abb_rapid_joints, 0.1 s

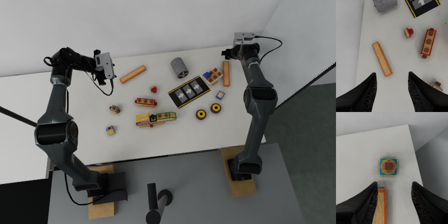R joints -13 135 -111 -3 46 -2, 583 -411 53, 40 -14 -90, -19 -98 6, 53. L joints -2 107 -101 -33 70 96, 444 209 222, 29 -46 -84, -95 -9 -28, 49. Camera -46 -5 908, 37 -2 -93, -9 -100 -2
T_ROB_R: MoveAbsJ [-13.0,135.4,-110.5,-3.3,45.5,-2.1], vmax, fine, tool0;
T_ROB_R: g_MoveTo 52.5;
T_ROB_L: MoveAbsJ [-2.0,106.8,-100.8,-32.9,69.9,95.9], vmax, fine, tool0;
T_ROB_L: g_MoveTo 49.3;

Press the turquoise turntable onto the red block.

T_ROB_R: MoveAbsJ [-13.0,134.7,-111.0,0.2,42.0,-2.1], vmax, fine, tool0;
T_ROB_R: g_MoveTo 51.7;
T_ROB_L: MoveAbsJ [-2.1,105.9,-100.9,-32.7,68.0,95.8], vmax, fine, tool0;
T_ROB_L: g_MoveTo 49.1;
